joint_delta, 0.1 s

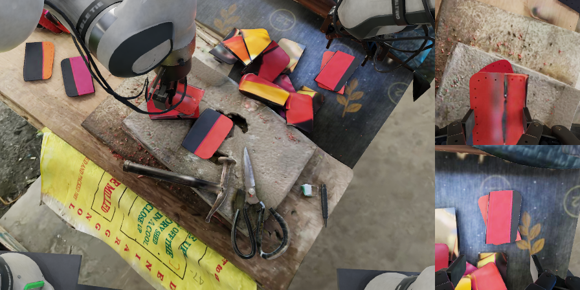R joints -4 15 14 -128 -6 141 43, 533 -292 124, -1 -1 -100, -49 -87 2, 83. L joints -17 13 -19 -134 10 145 -116, 416 88 109, 1 4 -100, 95 -30 0, 64. Camera -1 1 876, 37 -2 -93, 5 -100 4

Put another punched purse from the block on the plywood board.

R500500500500500500500501 L547470507461456526598483
